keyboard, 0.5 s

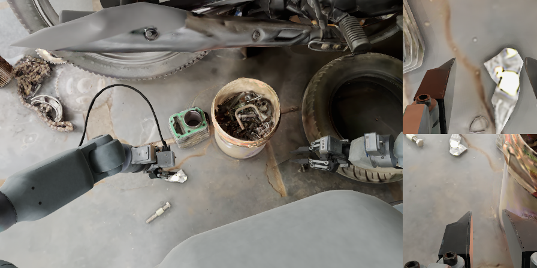R 248 929 203, -76 65 9, 12 0 99, 22. L -84 1075 208, 50 86 9, 8 6 -99, 47. Camera 1190, 0 96 28, 100 0 0

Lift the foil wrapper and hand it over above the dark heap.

L> a17 f33 s12 k2 z2
